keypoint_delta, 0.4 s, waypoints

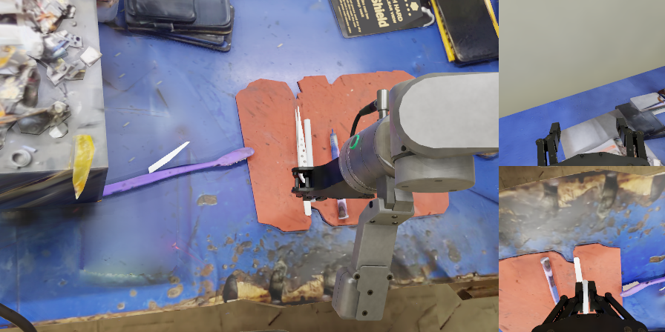R 252 670 206, -1 99 10, -100 -1 -2, 6. L -141 403 307, 18 27 95, 98 0 -19, 72. Camera 720, 24 92 32, 97 -26 0

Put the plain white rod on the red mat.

R588518495496499509506500507
